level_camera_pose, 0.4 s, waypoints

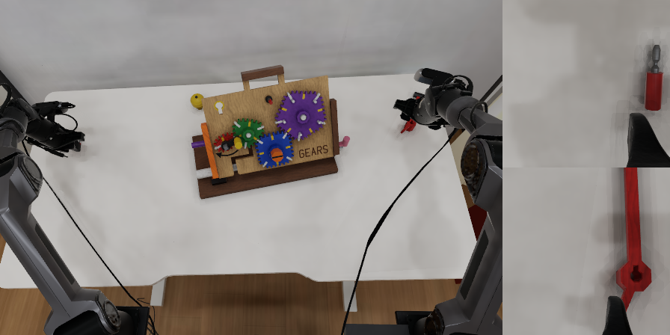R 388 790 491, 16 91 37, 91 0 -41, 42. L -562 834 458, 0 99 15, 100 -1 5, 28. Camera 873, -5 91 41, 100 6 0
R597698373516591537591500459042 L359708364500599515600499505028

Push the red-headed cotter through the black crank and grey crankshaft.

R597698373516591538591501459042 L360714367499598518600500504028
